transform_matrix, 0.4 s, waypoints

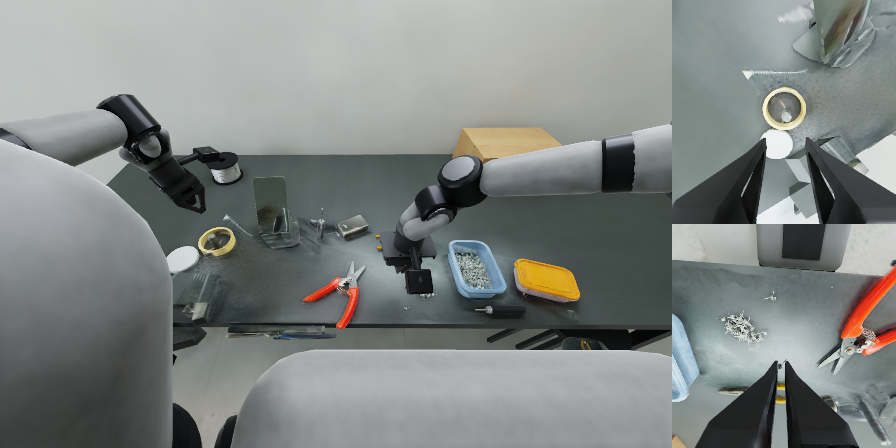R 389 -79 77, 1 0 -100, -4 100 0, 7. L 520 400 154, 14 -11 -98, -64 -77 0, 41. Base. Camera 65 59 561, 69 1 -72, 0 -100 -1
right matrix: -0.999 -0.039 0.009 0.389 -0.039 0.999 -0.004 -0.079 -0.009 -0.004 -1.000 0.077; gripper: 0.007
left matrix: 0.753 -0.644 0.135 0.520 -0.635 -0.765 -0.108 0.400 0.173 -0.004 -0.985 0.154; gripper: 0.041
base: 0.000 0.000 0.000

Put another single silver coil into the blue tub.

right matrix: -0.969 0.246 0.011 0.398 0.246 0.969 -0.002 -0.226 -0.011 0.001 -1.000 0.080; gripper: 0.002
left gripper: 0.043
